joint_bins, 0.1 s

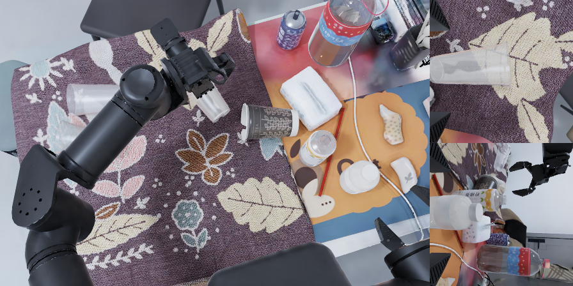R joints 18 -87 80 -97 22 -77 -90, 144 -366 110, 91 37 -18, 37 -93 0, 108. L joints -74 16 -75 -75 155 17 82, 519 -49 108, 8 -14 -99, 25 -95 16, 108. Camera 159 40 1030, 23 -7 -97, -30 -95 0

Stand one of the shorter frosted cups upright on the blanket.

128 128 128 128 128 128 128 254 127 125 128 137 132 130 130 255
